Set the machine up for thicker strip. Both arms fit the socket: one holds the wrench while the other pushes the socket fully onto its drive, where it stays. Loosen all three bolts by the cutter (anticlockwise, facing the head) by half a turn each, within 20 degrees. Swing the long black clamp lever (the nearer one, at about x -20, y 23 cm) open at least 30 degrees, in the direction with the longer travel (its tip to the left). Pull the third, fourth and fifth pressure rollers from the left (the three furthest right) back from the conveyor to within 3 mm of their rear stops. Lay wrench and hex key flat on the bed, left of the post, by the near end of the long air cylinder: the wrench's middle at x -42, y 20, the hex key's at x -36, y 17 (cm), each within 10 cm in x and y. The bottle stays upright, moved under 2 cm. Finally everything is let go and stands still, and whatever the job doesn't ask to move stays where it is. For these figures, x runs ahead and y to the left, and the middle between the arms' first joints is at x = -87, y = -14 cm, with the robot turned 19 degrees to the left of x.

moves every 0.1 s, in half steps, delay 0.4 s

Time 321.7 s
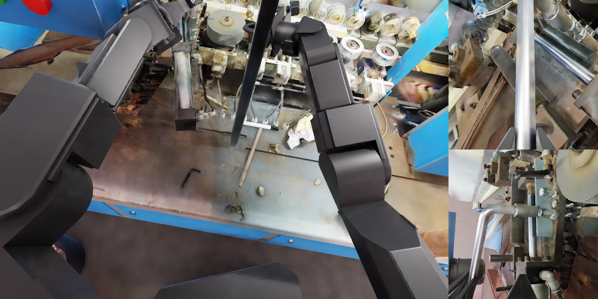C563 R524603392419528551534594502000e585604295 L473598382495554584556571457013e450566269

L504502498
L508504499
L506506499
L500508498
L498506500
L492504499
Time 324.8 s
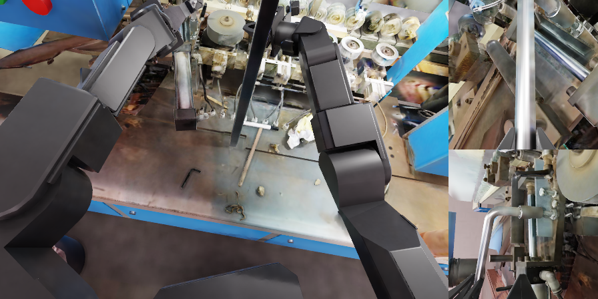C563 R524603392419528551534594502000e585604295 L472601382491554583558571460013e449568269

L533498491501486494490
L535498491503486494490
L533500493503486492490
L535498493501486492490
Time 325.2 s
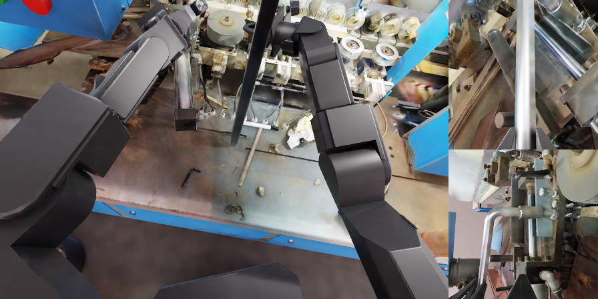C563 R524603392419528551534594502000e585604295 L474602380483554583563571467013e450570270

L535498493501486492490
L535498493501484492490
L537498495501484490490
L534498497501484490490
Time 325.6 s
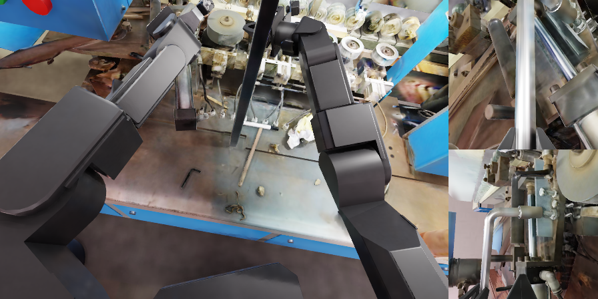C563 R524603392419528551534594502000e585604295 L478602378475554580569568475013e453572271

L534496499501482490490
L534496499501482490490
L530496501501486492490
L526496502501488492490
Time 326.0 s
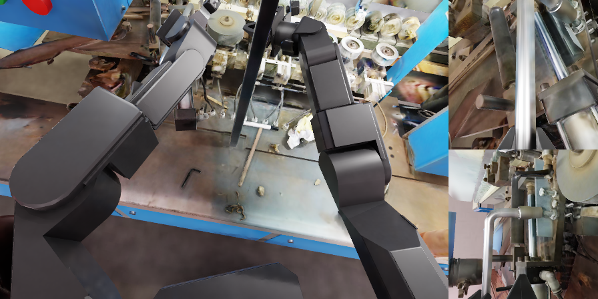C563 R524603392419528551534594502000e585604295 L481603377467555577575565485013e458573273

L526494502501486490490
L526494502501488490490
L524494504501490492490
L524492504501490492490
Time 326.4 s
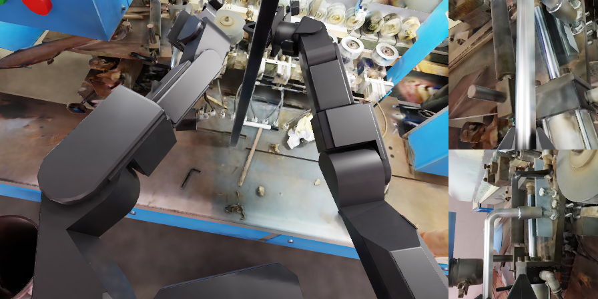C563 R524603392419528551534594502000e585604295 L484603376461557572579561494013e464573274

L522492504501492494490
L518490504500496496490
L516490501
L514490501
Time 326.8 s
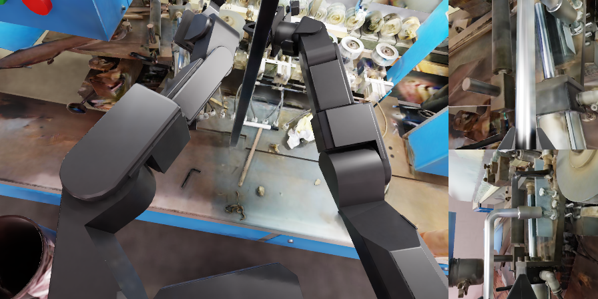C563 R524603392419528551534594502000e585604295 L487603376457560568582557501013e469573276

L514490501
L514490501
L514490501
L514490503
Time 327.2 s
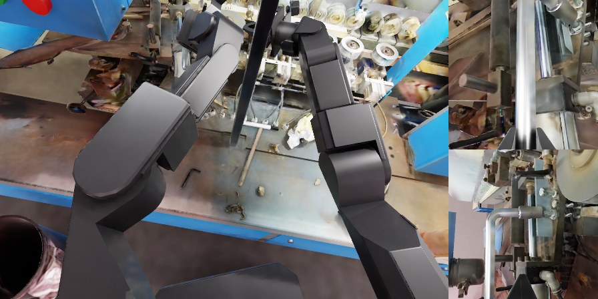C563 R524603392419528551534594502000e585604295 L487603376456561566583556504013e473573276

L512490503
L512490501
L510492501
L508494501
L506496501
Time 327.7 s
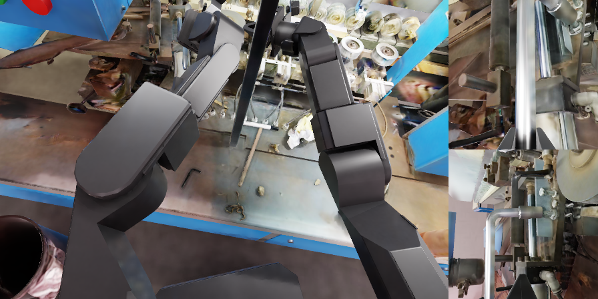C563 R524603392419528551534594502000e585604295 L488603376456561566583555504013e473573276

L506498501
hold
hold
hold
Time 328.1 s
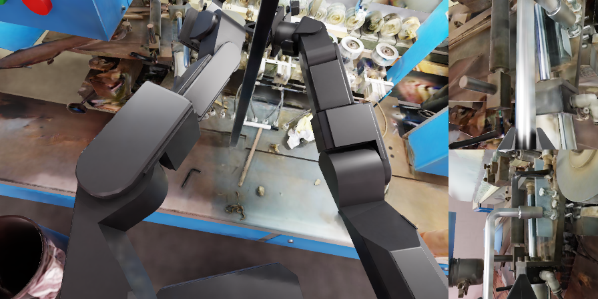C563 R524603392419528551534594502000e585604295 L488602376456561566583555504013e474573276

L500498500500502502490
L498498500500506504490
L494498499500508504490
L490500499499508506490
L490502499499506508490
L490502499499506508490
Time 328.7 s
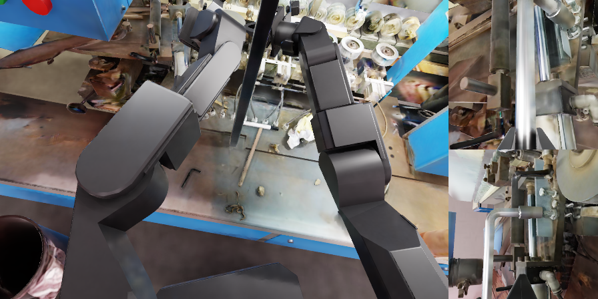C563 R524603392419528551534594502000e585604295 L489602377456561567583556504013e473572276

L492498499499506508490
L492494499499504510490
L496490500499502510490
L496488500499500510490
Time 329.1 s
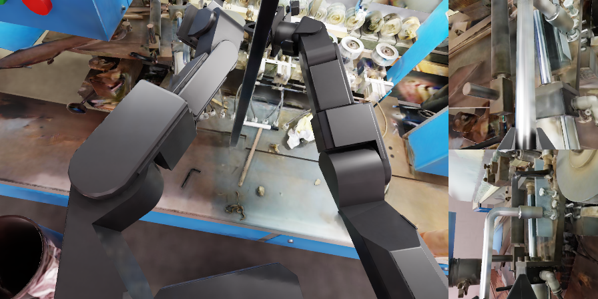C563 R524603392419528551534594502000e585604295 L488601377458560568582557501013e472572276

L498490500497498508490
L498492500497498508490
L492496501499496506490
L482502500499496506490
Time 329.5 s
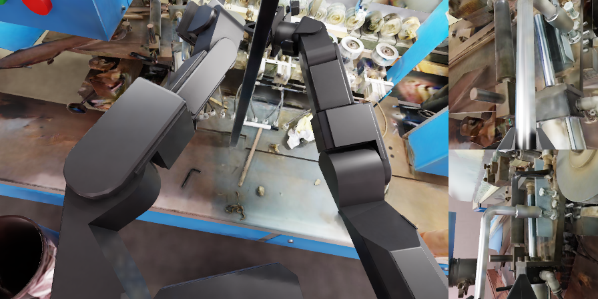C563 R524603392419528551534594502000e585604295 L488599377458559569580560498013e472571276

L480508500498496504490
L480508500498496504490
L480508500498496504490
L482508498
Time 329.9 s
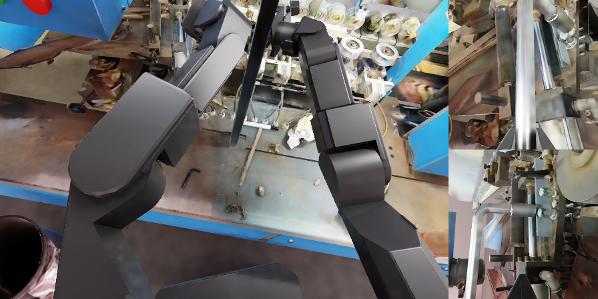C563 R524603392419528551534594502000e585604295 L491596377458558570579562497013e474569276

L486506499
L490504499
L492504499
L492504499
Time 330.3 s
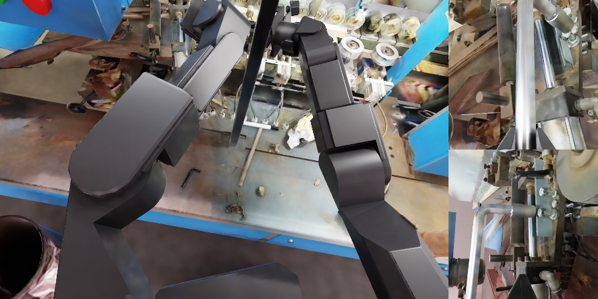C563 R524603392419528551534594502000e585604295 L490596377457558569578562497013e474569276

L492504499
L492504499
L494504499
L496504500
L500504500
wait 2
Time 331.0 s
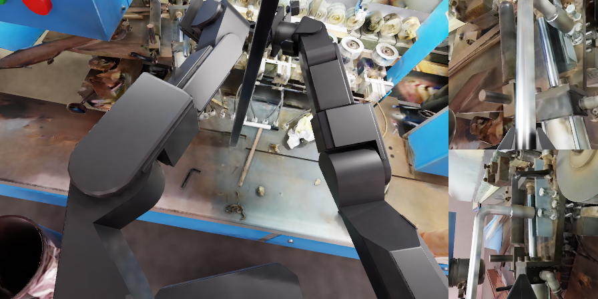C563 R524603392419528551534594502000e585604295 L489596377456558569577563497013e474569276

hold
hold
L493500507502508502490
L487500513502518504490
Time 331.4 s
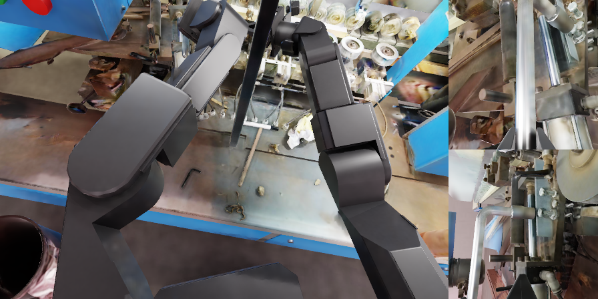C563 R524603392419528551534594502000e585604295 L488597377455558568577563497013e473569275

L475502512501520506490
L473502512501520506490
L481500512501522506490
L491498511501522506490
L489498511501522506490
L487494511503522506490
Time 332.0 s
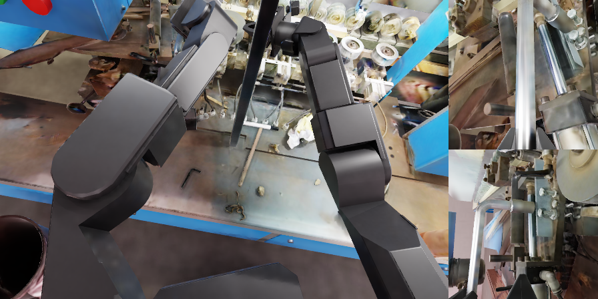C563 R524603392419528551534594502000e585604295 L485597380462555574574566489013e468569275

L481492512503520506490
L479490512504520504490
L481488514504518504490
L476486518504514504490
